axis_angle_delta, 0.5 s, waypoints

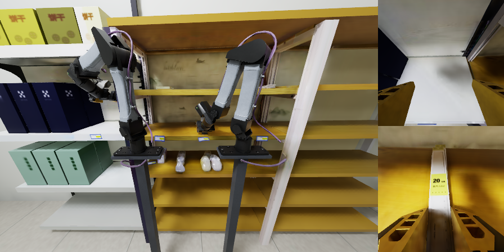R 255 -83 13, 80 10 -59, 12 -99 -1, 35. L 272 510 209, 83 0 -56, 1 -100 1, 93. Camera -445 -4 264, 95 2 -31, 1 -100 -2

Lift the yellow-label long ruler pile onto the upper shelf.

right position: -1.1 -0.2 4.1; rotation: -0.12 -0.97 0.22 2.9; gripper: 0.0
left position: 0.0 0.0 0.0; gripper: 9.3
